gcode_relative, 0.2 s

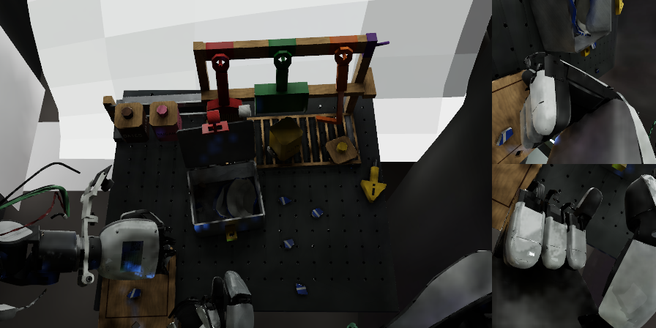R 305 32 88, 80 -53 -29, -4 -52 85, 27, tips 51 106 74, 54 53 78, 28 80 14, 41 79 -2, 54 79 -14. L 388 181 37, -2 2 -100, -4 -100 -2, 66, tips 37 -121 76, 37 -29 80, 23 -73 15, 37 -72 0, 53 -72 -12. Camera 147 -12 851, 43 0 -90, -4 -100 -2

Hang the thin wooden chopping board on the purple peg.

T1 G91 G1 X-20.8 Y19.1 Z-5.5 A-5.6 B-1.7 C5.8 S33.2
T2 G91 G1 X-0.4 Y0.4 Z0.2 A0.1 B0.0 C0.2 S72.4
